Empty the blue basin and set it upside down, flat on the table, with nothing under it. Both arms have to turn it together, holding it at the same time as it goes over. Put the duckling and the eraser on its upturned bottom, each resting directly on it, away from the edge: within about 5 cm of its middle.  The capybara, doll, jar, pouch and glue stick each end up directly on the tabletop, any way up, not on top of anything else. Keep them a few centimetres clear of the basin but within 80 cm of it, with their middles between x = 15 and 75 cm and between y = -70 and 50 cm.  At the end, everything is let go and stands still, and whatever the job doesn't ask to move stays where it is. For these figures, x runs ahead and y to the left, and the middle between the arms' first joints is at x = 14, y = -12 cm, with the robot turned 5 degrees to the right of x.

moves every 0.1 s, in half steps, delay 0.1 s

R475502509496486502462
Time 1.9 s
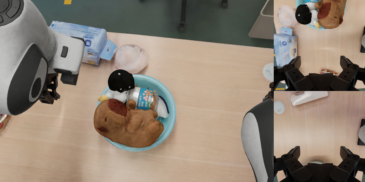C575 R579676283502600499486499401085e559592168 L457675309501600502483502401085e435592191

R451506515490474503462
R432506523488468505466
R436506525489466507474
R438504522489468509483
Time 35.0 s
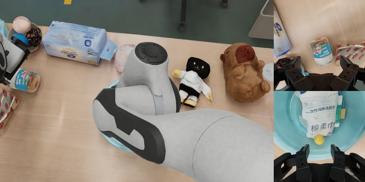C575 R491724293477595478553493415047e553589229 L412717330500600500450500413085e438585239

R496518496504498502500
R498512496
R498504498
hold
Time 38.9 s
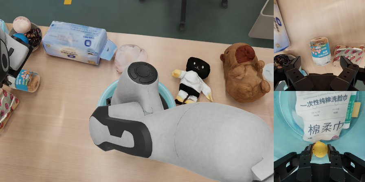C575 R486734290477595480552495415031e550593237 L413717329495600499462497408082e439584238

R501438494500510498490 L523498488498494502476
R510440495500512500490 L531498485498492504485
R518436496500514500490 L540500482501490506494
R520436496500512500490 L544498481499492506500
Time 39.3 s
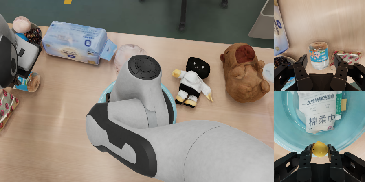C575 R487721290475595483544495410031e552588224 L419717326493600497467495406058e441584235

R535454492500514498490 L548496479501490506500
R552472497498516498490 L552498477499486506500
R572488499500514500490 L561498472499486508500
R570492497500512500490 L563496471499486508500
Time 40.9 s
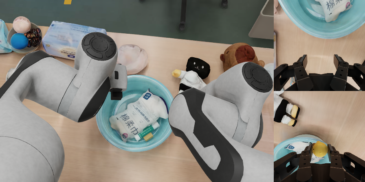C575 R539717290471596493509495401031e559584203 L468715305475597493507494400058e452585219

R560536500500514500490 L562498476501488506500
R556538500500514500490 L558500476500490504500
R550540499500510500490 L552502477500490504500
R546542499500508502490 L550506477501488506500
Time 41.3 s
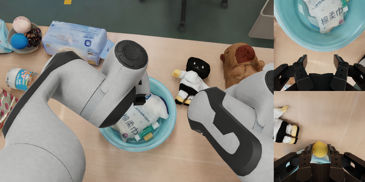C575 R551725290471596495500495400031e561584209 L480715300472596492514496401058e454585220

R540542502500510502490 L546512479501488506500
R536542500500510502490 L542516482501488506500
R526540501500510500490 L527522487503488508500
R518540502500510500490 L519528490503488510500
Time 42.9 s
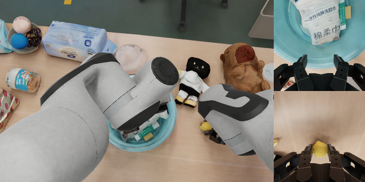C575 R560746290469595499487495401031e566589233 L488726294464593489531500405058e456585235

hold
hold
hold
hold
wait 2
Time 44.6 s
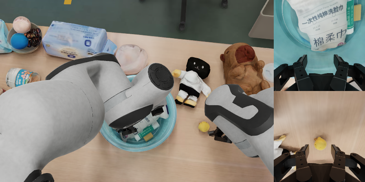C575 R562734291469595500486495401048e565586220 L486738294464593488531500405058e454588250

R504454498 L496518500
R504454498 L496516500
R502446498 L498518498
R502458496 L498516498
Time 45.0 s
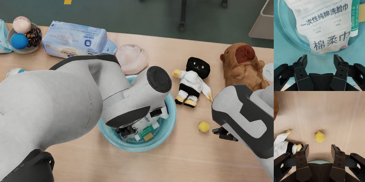C575 R563724291469595500486495401048e564584209 L485742294464593488531500405058e453590255

R504474496 L498512500
R504480500 L498512500
R502478500 L498514500
R500482500 L498512502
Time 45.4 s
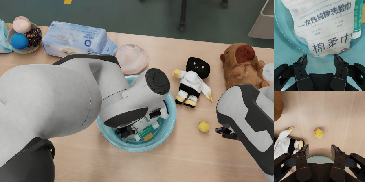C575 R563719291469595500486495401048e562584203 L485744294464593488531500405058e453591258

R500484498 L498508502
R502492500 L500510500
R502496500 L498514498
L498516498
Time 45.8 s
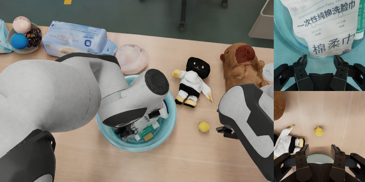C575 R563717290469595500486495401048e562584200 L484746294464593488531500405058e453592260

L500510500500502498460
L500504502500502498460
L500502500500500500460
L498502500500500500460
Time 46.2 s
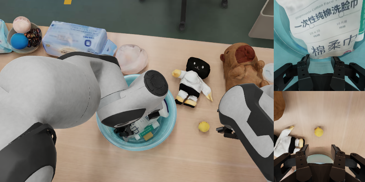C575 R563717290469595499486495401048e562584201 L484747294464593489531500405038e453592261

L500502498500500500462
L500502498500500500469
L500502498500500500470
L500500498500500500470
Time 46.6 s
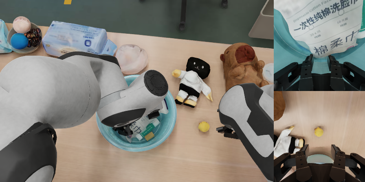C575 R563717290469595499486495401048e562584201 L484747294464593489531500405030e453592260

R498500500502496498500 L500474498
R498500500502494496500 L500446498
R496500500502494496500 L498420500
R498500498501492494500 L498416500
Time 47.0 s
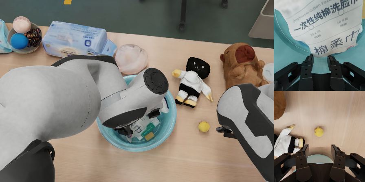C575 R563717290471596499489495401048e562584201 L484739294464593489531501405030e454589252

R498500500502494496500 L500452496
R498500500502496496500 L500454498500506500490
R500500498504496498500 L500444498500510500490
R498500498504494496500 L500426500500512502490
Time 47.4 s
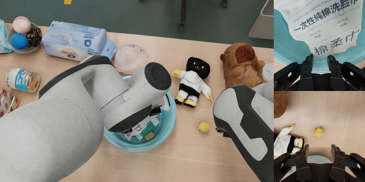C575 R563717291473596498493496400048e561584200 L484728295464593491527501404030e455586235

R498500498502494496500 L488428505500516504490
R498500500502494496500 L477440512498516502490
R498500500502496496500 L476456517500510502490
R498500500502494496500 L468472521500510502490
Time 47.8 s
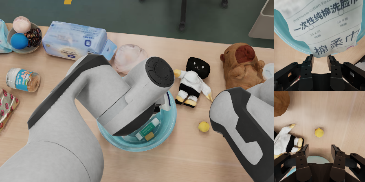C575 R562717291476597499496498400048e561584200 L480715297461592495517502402030e455585221

R498500498501492494500 L457490529500514502490
R498498500503492494500 L438496543500514502490
R498498500503492494500 L438498545500514504490
R496500498501492494500 L446500540500514504490
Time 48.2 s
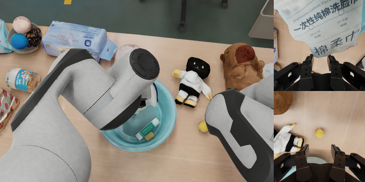C575 R562717291479598498502499400048e560584199 L470714304459591499507502400030e454585220

R498502498501492494500 L446502542500514504490
R498500498502492496500 L442504544500512502490
R498500500502492496500 L444508542500512504490
R498500498501492494500 L444510544500514504490
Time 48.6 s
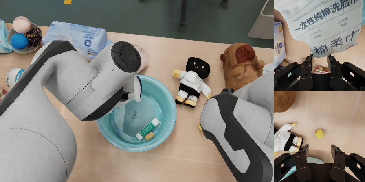C575 R561717291483598498507499400048e560584199 L459716312457590503498502400030e453584224

R496500500501492494500 L444512542500514504490
R490498499501492494488 L446514542500512504490
R484498500501492494488 L444516544500512504490
R460498502503488492491 L446518544500514504490
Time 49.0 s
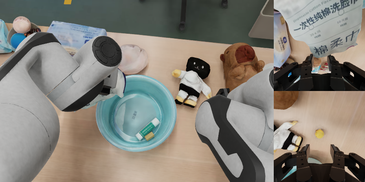C575 R559717291487599497513499401037e559584198 L448719320455589507489502401030e451584232

R442498504503482488500 L446520544500514504490
R432498503503480486500 L446520542500512504490
R434496505501482486500 L446520544501512506490
R438496506501482488500 L448524540501512506490
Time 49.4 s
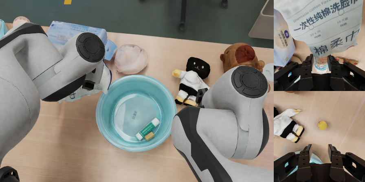C575 R546716291496600498526499404036e557584198 L437724328454588511479501402030e446585242

R434498507499480488500 L454528537502510504490
R436498505499482488500 L465534532500510504490
R436498505499482488500 L469536527501512506490
R438498504499482488500 L482542518501512506490
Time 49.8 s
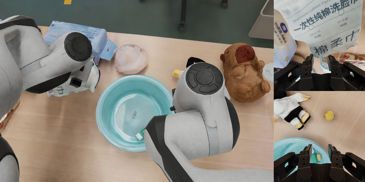C575 R533716292505600497540496408036e555584202 L429731334452587515471500404030e440588253

R440498504497484488500 L489542511503510506490
R444500506497486490500 L495538507502508504490
R448502505497488490500 L497534508500508504490
R454508503497486490500 L497530506500506504490
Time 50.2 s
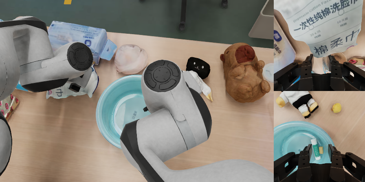C575 R521716293512599497549491413036e554584208 L428740335451586518464499407030e436592262

R456512503497484488500 L497528506
R476508502499490494500 L497514506
R484514504497490492500 L497510506
R488518501497486490500 L495508507
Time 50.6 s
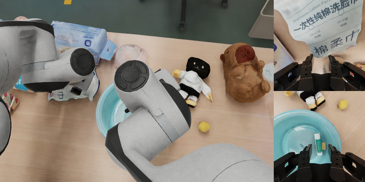C575 R515718294518598496556487418036e553585215 L428745335451585519463499407030e434595267

R484520502497488492500 L496510504
R492516503498492496500 L497504506
R504512500497492494500 L497494508
R502516498497492494500 L498494504
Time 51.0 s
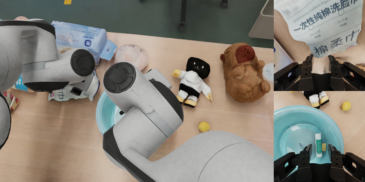C575 R513721294523597496561482423036e553586221 L428747335451585519463499407030e434596268

R498514500500494496500 L496494504
R500510502500496498500 L496494504
R502512500500496498500 L498496502
R502516500498494498500
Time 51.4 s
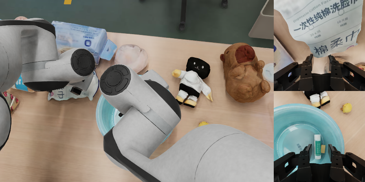C575 R513724294526597496563480425036e553587224 L428746335451585519464500407030e434595268

R500512500
hold
hold
hold
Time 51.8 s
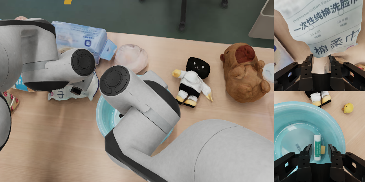C575 R513726294526596495564479426036e553588226 L428746335450585519463500407030e434595268

hold
R502518500 L500500500500500500520
R506538499 L500500500500500500520
R506554499500498500500 L510474497500500500520
R506552501 L519448494500500500514
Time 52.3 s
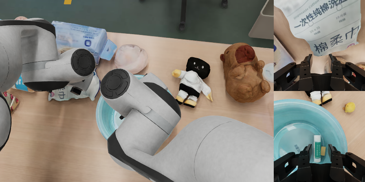C575 R514732293526596496565479427036e554589230 L428745335450585519464500407044e435594265

R504542502 L525428491497502492506
R504538500 L521432488494502484500
R504538502 L509444491487500471500
R504536502 L505450493484500465500
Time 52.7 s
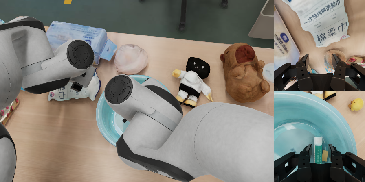C575 R516740293527596496565479427036e555592238 L432731334459590516463500407050e440588253

R500520502 L506470497490500477500
R500514502 L508474495492500481500
R500512502 L512478495492500479500
R502518500 L504468500492500477500
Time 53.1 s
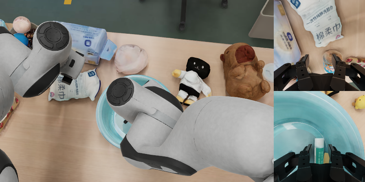C575 R516743293527596496565479427036e555594242 L434725334476597509464500407050e443586244

R500514500 L498478498495502486500
R500508502 L508488497495502488500
R500506502 L506488499495500488500
R500508502 L500482500495500488500
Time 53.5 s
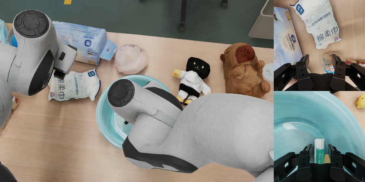C575 R516745293527596496565479427036e555595244 L434721333485599506463500407050e444585240

R500508500 L502482500495500490500
R500508500 L504484500497500488500
R500508500 L502486500497502488500
R500506500 L500490500497502492500
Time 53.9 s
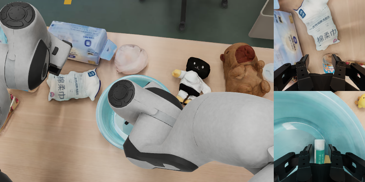C575 R516747293527596496565479427036e555596245 L434718333492600504463501407050e445584238

R498504502500498500464
R498502502500498500464
R498502500500500500468
R500502500500500500477
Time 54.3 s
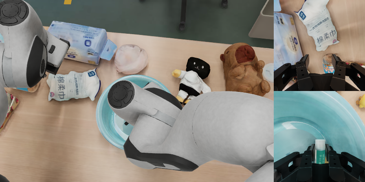C575 R516747293527596497566479427022e554596245 L435717333493600503463500407050e445584237

R500502500500500500479
R500502500500500500479
R500502500500500500479
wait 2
R500476500 L502500500498484498500
R500452500 L502500500498470496500
R502424500500504500490 L504500500495468494500
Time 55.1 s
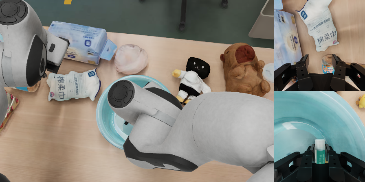C575 R516744294526596497566480427022e554594241 L435717333494600501473500404050e444584238

R502420496500506500490 L504500498496472496500
R501434494498506500490 L504500496496476496500
R503436494498506500490 L510498495496480498495
R506430495498508500490 L519498490496482498495
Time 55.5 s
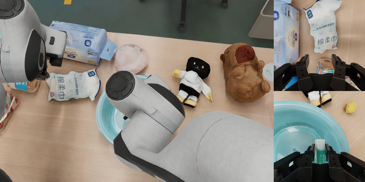C575 R516729293526596495562479424022e554588227 L436717332497600498491498400050e444585239

R508422495500508500490 L525498487498482498495
R505452493 L517498490500490498500
R523466492498506502490 L524496483496482498500
R543466490498510502490 L540498476494468499500
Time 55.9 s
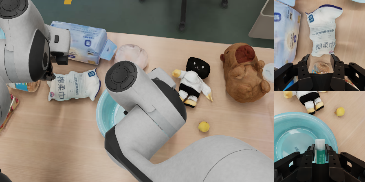C575 R518719293526596494558480421022e553585215 L439717330499600496504496400045e445584238

R565464491500510500490 L557496470492464499500
R565480483500508500490 L555494470494464499500
R564510481498508500490 L549496469492462499500
R569512489500508502490 L549496471492464499500
